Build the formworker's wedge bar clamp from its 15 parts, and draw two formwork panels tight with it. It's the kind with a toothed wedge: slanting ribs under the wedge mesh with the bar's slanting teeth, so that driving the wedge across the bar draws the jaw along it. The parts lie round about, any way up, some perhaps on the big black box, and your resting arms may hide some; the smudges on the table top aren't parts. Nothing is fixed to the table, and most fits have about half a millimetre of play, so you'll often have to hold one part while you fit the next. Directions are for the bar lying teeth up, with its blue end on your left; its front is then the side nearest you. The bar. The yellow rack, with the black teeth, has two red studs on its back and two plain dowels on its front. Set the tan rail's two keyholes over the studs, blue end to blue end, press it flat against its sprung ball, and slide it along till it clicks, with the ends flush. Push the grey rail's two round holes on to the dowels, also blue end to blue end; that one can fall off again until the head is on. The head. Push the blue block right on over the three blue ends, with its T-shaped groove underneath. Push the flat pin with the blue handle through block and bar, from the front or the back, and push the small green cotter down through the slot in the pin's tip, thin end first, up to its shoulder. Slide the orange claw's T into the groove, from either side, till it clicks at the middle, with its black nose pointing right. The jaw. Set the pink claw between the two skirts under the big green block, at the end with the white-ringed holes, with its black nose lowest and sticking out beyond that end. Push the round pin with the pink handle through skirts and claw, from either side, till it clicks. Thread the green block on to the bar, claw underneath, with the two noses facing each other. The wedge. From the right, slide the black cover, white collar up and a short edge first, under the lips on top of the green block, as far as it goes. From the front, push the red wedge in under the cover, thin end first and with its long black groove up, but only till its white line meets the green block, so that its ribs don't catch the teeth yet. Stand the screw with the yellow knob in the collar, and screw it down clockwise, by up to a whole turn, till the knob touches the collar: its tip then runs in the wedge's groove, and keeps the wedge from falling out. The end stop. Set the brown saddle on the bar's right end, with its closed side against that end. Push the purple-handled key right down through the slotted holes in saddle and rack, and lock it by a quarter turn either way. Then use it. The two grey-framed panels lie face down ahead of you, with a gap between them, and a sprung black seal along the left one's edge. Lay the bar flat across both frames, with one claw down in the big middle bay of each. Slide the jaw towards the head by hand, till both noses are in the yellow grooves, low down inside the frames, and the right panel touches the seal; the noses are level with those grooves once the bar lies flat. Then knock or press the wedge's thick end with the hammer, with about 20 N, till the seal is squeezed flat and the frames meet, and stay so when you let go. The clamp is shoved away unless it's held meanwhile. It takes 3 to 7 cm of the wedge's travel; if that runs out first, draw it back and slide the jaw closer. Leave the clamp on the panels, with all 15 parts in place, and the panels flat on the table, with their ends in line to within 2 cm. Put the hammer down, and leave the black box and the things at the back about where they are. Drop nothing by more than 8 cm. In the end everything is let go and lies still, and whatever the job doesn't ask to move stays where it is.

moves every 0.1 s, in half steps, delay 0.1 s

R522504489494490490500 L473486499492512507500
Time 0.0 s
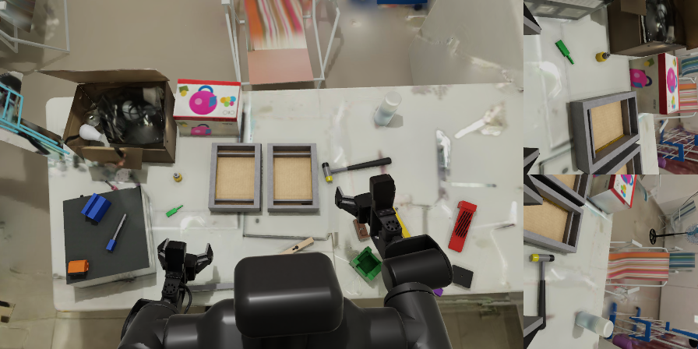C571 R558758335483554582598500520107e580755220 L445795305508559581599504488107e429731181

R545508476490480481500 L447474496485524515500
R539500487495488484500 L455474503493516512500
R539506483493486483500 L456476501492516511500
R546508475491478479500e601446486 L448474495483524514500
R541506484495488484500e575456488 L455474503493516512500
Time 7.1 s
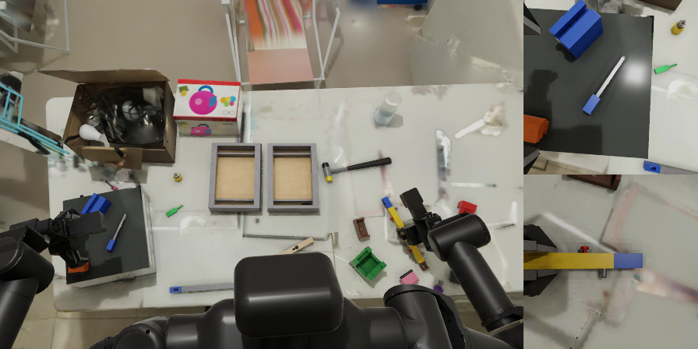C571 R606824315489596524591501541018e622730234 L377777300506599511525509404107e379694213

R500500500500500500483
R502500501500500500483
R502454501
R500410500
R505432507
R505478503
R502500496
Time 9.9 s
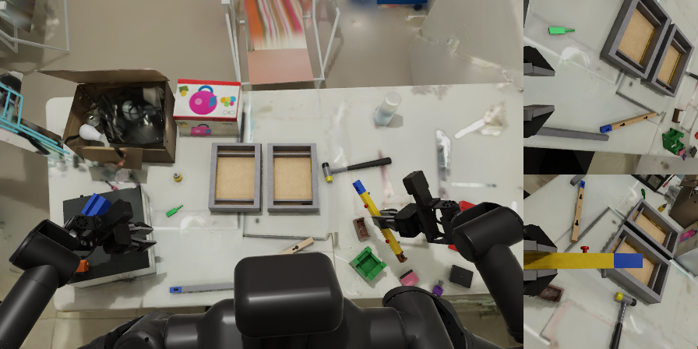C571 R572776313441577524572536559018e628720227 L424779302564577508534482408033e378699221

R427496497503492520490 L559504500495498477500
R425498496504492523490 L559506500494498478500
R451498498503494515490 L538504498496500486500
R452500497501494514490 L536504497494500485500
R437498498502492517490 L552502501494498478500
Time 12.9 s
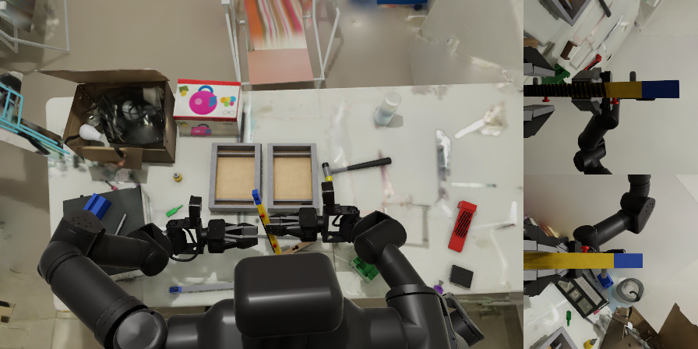C571 R499774309400502500501560580018e598752238 L493781303600500500500441419033e396716282

R491498500 L509500500
R496498500
hold
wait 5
L512502500499500497500
L522502498
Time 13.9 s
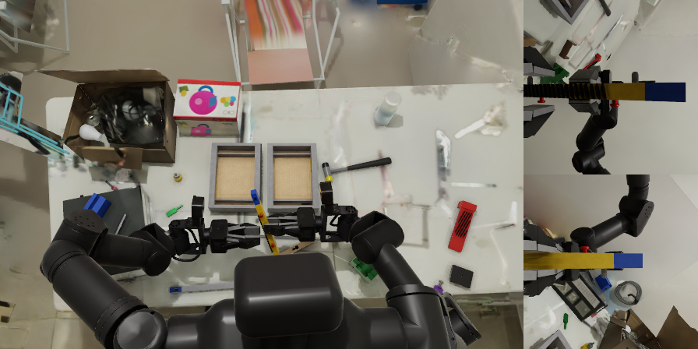C571 R498774309400500499499559580018e597752239 L495781303600499500500441419033e397717282

L522504498
L516502500
L507502499
L507500499
L510500499
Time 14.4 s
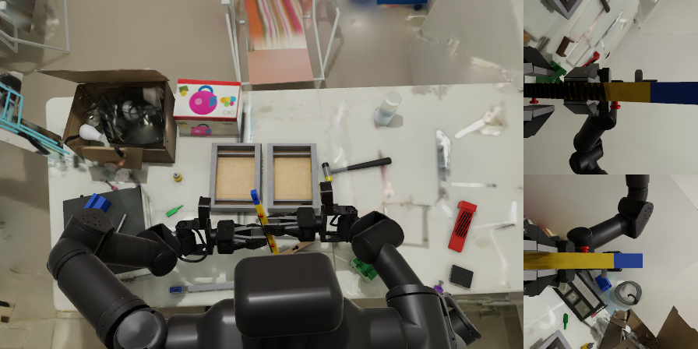C571 R498774309400500499499559580018e597752239 L499782303600499500500441419033e399719284

L513500500
L514500499
L512500500
L505500498498500499468
L501502498498500499468
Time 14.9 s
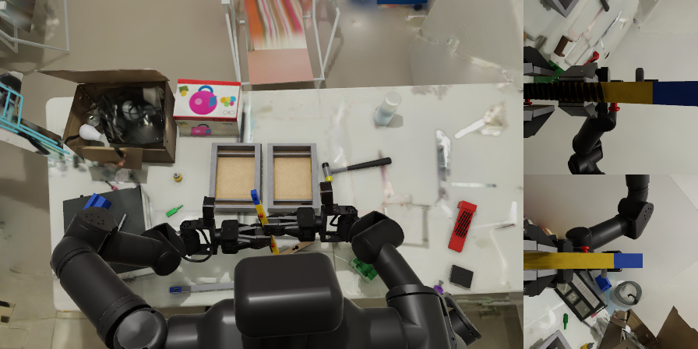C571 R498774309400500499499559580018e597752239 L502782303600498501500441419027e400719285

L498502499500500500480
L498502499500500500483
L500500500500500500483
L500500500500500500483
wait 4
R500498500499500502515
R500498500499500502515
R500500500500500500513
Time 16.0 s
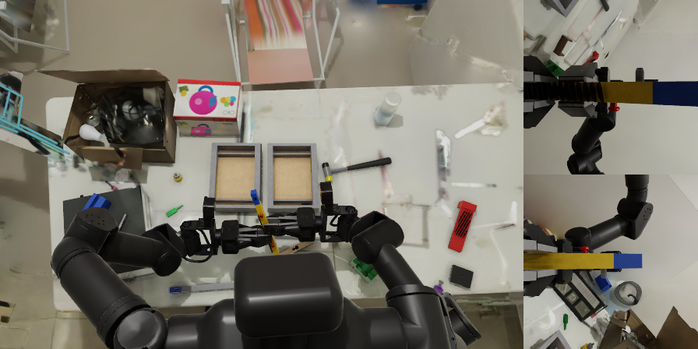C571 R498773309400499499499560580024e597752239 L502782303600498501500441419018e400720284

R502504501
R502504501
R502504501
R502506501
R516504500
R525504500
R528506499
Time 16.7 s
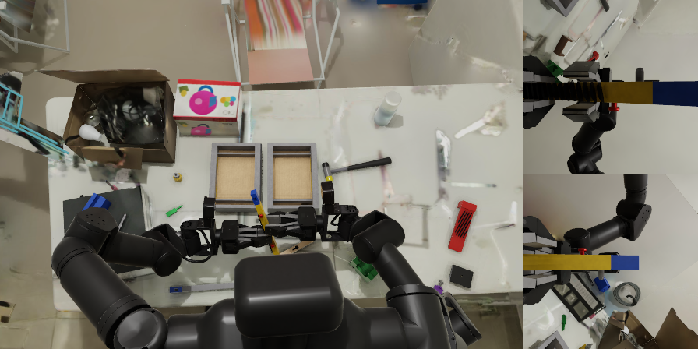C571 R499773309400499499498559581032e597752239 L502782303600498501500441419018e400720284

R524506497
R522506498
R517506498
R514504499
R514506499
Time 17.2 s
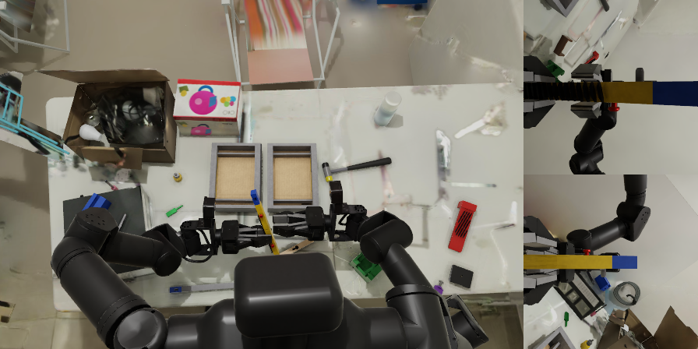C571 R504773309400499499499559581032e600750238 L502782303600498501500441419018e400720284

R517506498
R513506498
R508506498
R504504497
R504504497
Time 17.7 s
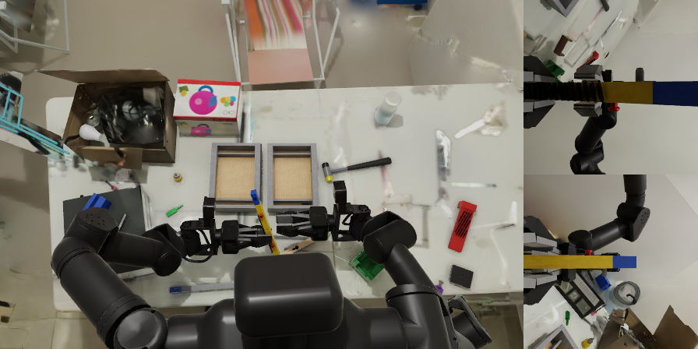C571 R507773309400499499499559581032e601750237 L502782303600498501500441419018e400720284

R502506496
R502506496
R501506498
R501504498
R501504498
R501504498
R501504498
R501504498
R501504498
R501504498
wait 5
L497506501490492510490
L495512502479482518490
L492508502477478517490
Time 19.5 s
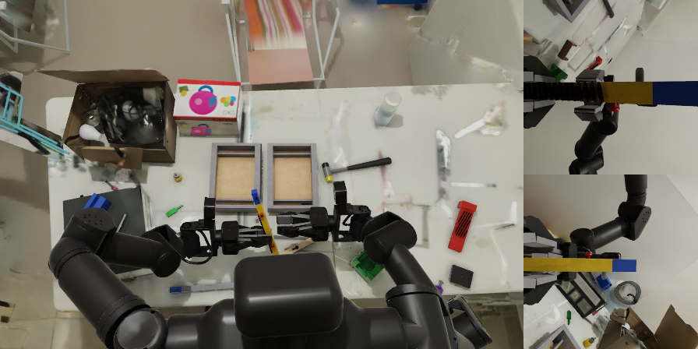C571 R507773309400500499499559580032e601750237 L502783303600504505507437423018e399718284

L493506501477478517490
L495506502477478517490
L495506502477478517490
L495506502477478517490
L495506502477478517490
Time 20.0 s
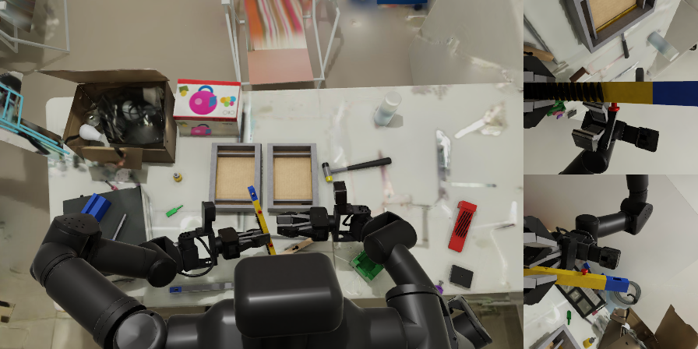C571 R507773309400500499499559580032e601750237 L500787304595522522531426440018e393713281

L495506502477480517490
L496508500476480519490
L495506502477478517490
L496504500479478514490
L495506502478476511490
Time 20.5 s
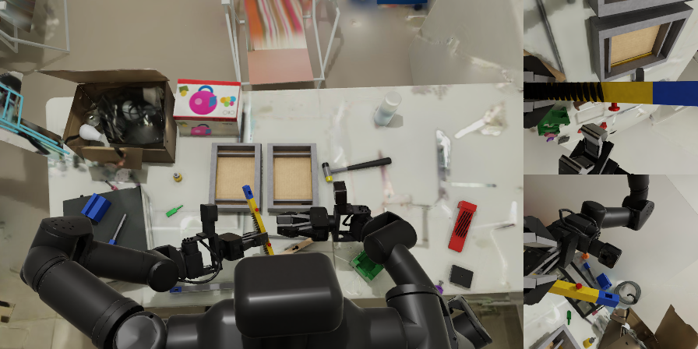C571 R507773309400500499499559580032e601750237 L498791304582546534556424468018e390709279

L496508503478474511490
L496510503477474508490
L497508501479474505490
L495510502479472505490
L496512498478472502490
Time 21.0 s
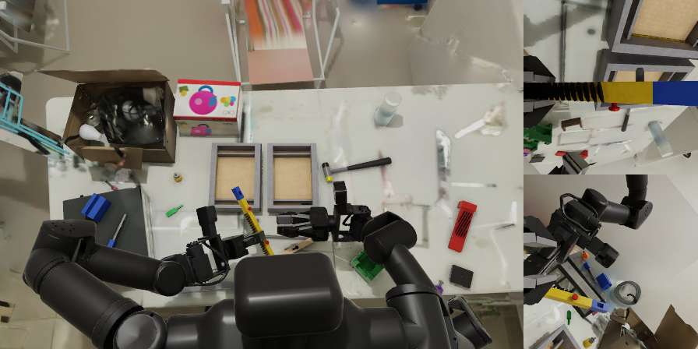C571 R507773309400500499499559580032e601750237 L495794306569560541567426496018e391711278

L497512501479472500490
L496512500480470498490
L496512500480468496490
L496514498480470496490
L495514502480470496490
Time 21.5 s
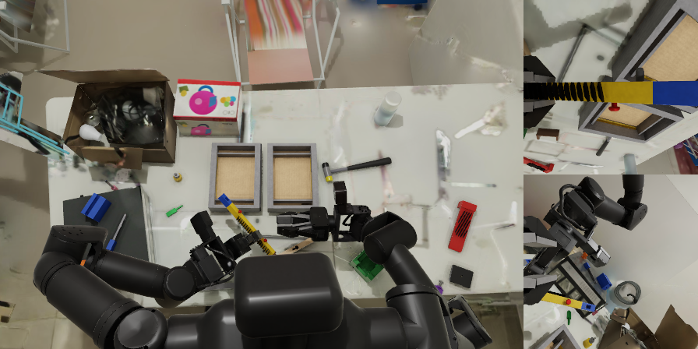C571 R507773309400500499499559580032e601750237 L492799306555570546563429532018e393718277

L495514502478470495490
L495514502479472493490
L496512503480472491490
L494512503478472490490
L494512503476472489490
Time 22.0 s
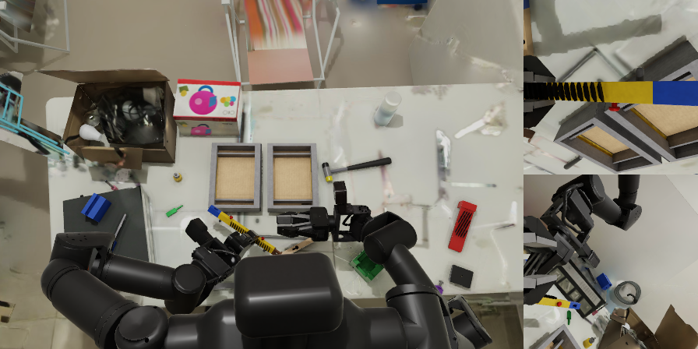C571 R507773309400500499499559580032e601750237 L490803306547576545549435558018e395723274

L492512507478472490490
L492514507479472489490
L490516506478470490490
L490516506477470492490
L492514507478472495490
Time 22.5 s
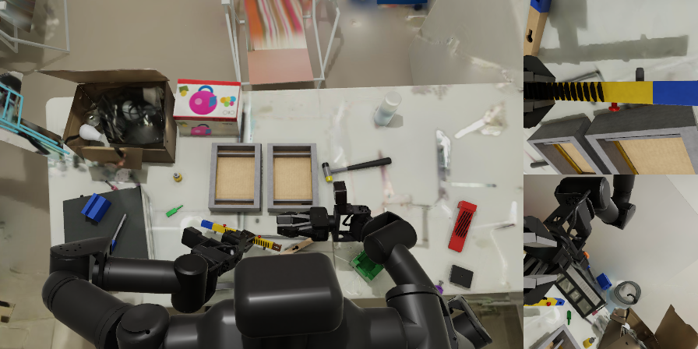C571 R507773309400500499499559580032e601750237 L487808306543582538523449583018e395728269

L492512507480472496490e510536465
L492512507479472497490e517544461
L491518500476470498490
L494516503477470501490
L494514506476470503490
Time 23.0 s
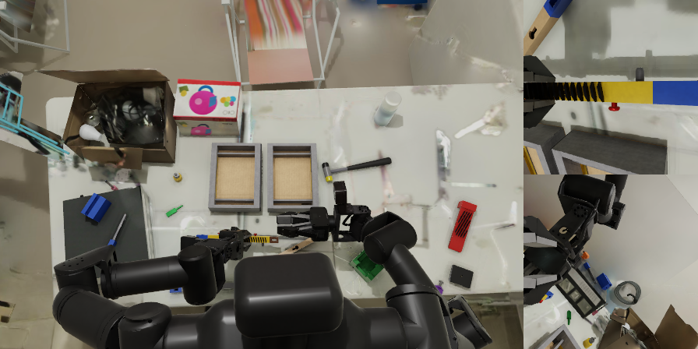C571 R507773309400500499499559580032e601750237 L485812306536588531502466594018e398735263

L494512506476470503490
L494514503476470503490
L492514502476470503490
L493514501476470503490
L495522502478476502490
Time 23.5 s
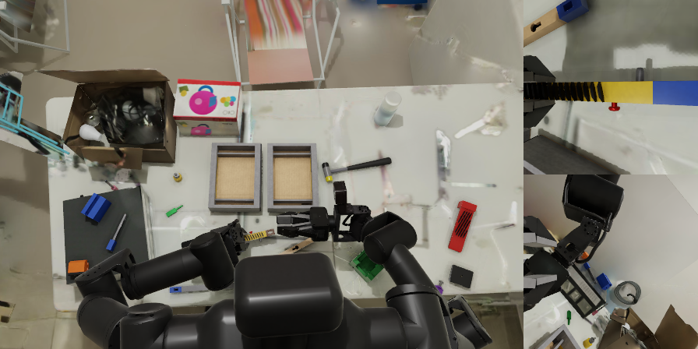C571 R507773309400500499499559580032e601750237 L483816307526595519477488596018e408745260

L498528504484482500490
L495526502487486502490e532524483
L498520499495492502490e523520478
L501518494
L501516498
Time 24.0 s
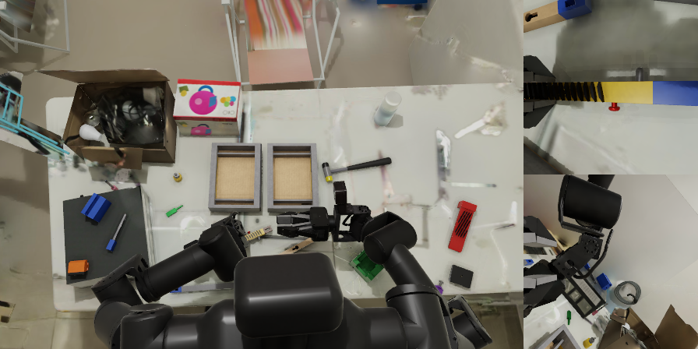C571 R507773309400500499499559580032e601750237 L481822307522597510462499593018e416751257

L500514500
L500514500e514512478
L500512500e515514476
L504512493
L501506498498500499515
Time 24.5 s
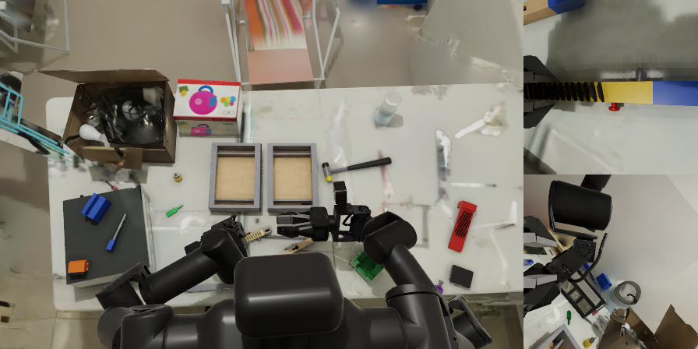C571 R507773309400500499499559580032e601750237 L481825307522597510462499593018e418753254

L501500503500500500515
L500500500500500500513
hold
hold
hold
